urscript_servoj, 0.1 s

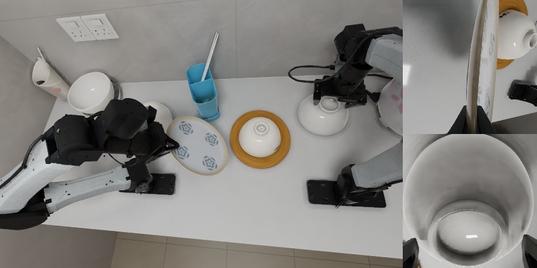R joints 5 90 63 -62 0 14, 268 -288 90, 1 -1 -100, -17 -99 0, 87. L joints -58 35 51 -72 4 -83, 73 169 205, 24 -51 -82, 33 -76 57, 7. Camera -114 -9 727, 39 18 -90, 8 -98 -16
servoj([0.0818, 1.5795, 1.0987, -1.0841, 0.0029, 0.2511]) # right
rq_move(29) # right
servoj([-1.0152, 0.6069, 0.8956, -1.2597, 0.0722, -1.4477]) # left
rq_move(238) # left

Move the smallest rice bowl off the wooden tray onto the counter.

servoj([0.1365, 1.5478, 1.2208, -1.2447, 0.0018, 0.3009]) # right
rq_move(26) # right
rq_move(255) # left
